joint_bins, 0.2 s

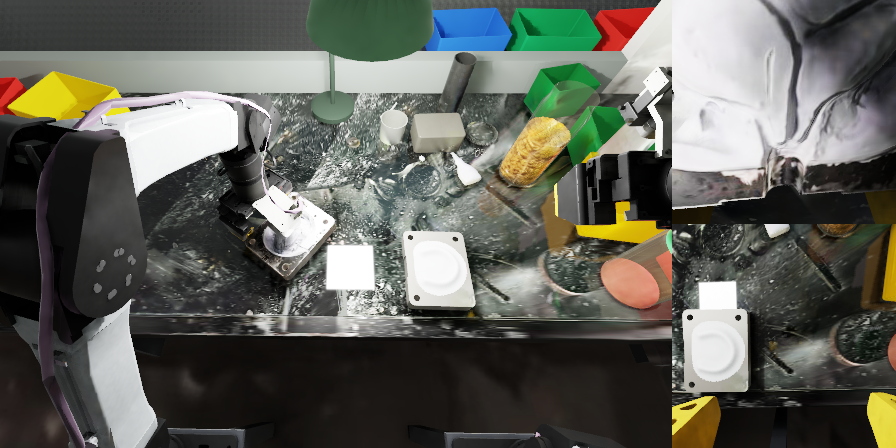R joints -11 72 82 -74 -5 -10, 272 -288 260, 43 0 -90, 0 -100 0, 75. L joints -13 124 92 -59 0 112, 391 160 29, -2 1 -100, -81 58 2, 76. Camera 70 8 559, 50 1 -87, 1 -100 -1

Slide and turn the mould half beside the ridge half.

128 128 128 128 128 128 206 121 123 121 130 128 121 206
